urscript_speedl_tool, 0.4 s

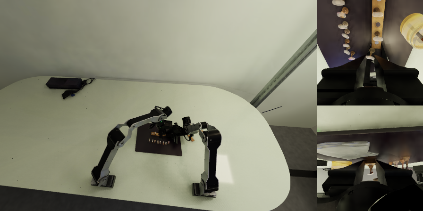R 78 890 435, -85 52 8, -9 -1 -100, 21. L 63 836 421, 26 96 -2, 8 0 100, 13. Camera 905, 2 78 63, 100 -3 0

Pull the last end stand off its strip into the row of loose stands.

speedl(in_tool([0.000, 0.000, 0.000, 0.00, 0.00, 0.00]), a=5) # right
rq_move(255) # right
speedl(in_tool([0.189, -0.069, -0.035, 0.00, 0.00, 0.00]), a=5) # left
rq_move(255) # left
